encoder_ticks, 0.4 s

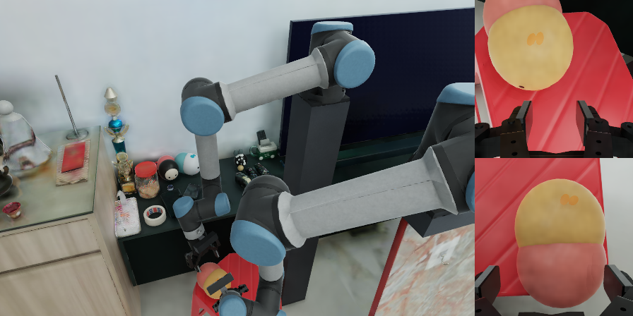R joints -190 18 75 -168 -80 233, 448 -148 140, -22 22 -95, 89 44 -10, 85. L joints -210 33 62 -197 -127 40, 400 0 128, -14 -61 -78, -93 -17 31, 38. Camera 562 623 1212, -24 -77 -59, -96 29 0
-118,2248,2902,140,1142,4698,85,-340,2419,2748,-196,604,2498,38

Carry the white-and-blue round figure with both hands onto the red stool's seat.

-118,2213,2944,129,1142,4698,85,-339,2377,2817,-222,602,2500,38
